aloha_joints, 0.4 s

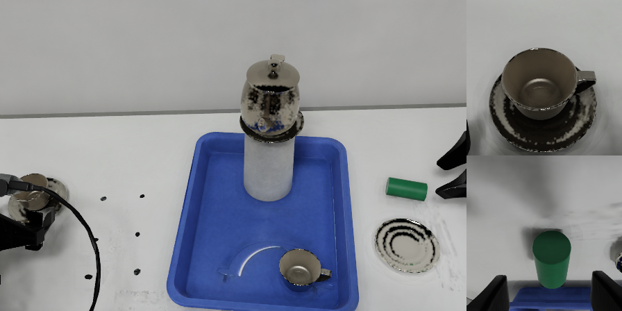R joints -16 133 -96 39 59 67, 479 -318 58, 24 53 -81, -95 29 -10, 48. L joints 15 116 -43 34 -39 -14, 446 334 49, 81 -16 -57, -20 -98 0, 99. Camera 13 -1 620, 68 1 -73, -1 -100 -3
[0.259, 2.032, -0.756, 0.599, -0.674, -0.243, 0.99, -0.274, 2.325, -1.682, 0.687, 1.034, 1.173, 0.49]

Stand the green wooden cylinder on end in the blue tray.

[0.259, 2.032, -0.756, 0.599, -0.674, -0.243, 1.00, -0.206, 2.405, -1.677, 0.731, 0.942, 1.145, 0.48]
